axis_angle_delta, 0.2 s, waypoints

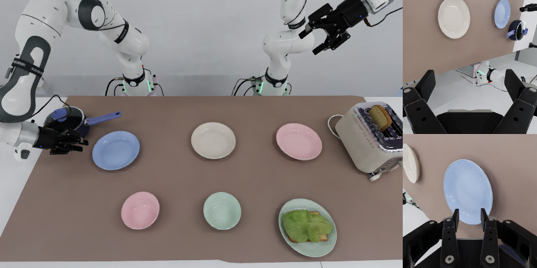R 554 -494 118, -27 60 -76, 25 -72 -65, 40. L 400 301 459, 4 -66 -75, 6 -75 66, 88. Camera 1054 -38 886, -59 1 -81, 1 100 1

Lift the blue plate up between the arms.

right position: 0.6 0.0 -1.8; rotation: 0.90 0.01 0.43 6.9; gripper: 4.0
left position: -0.7 -0.3 0.2; rotation: -1.00 -0.04 0.00 1.6
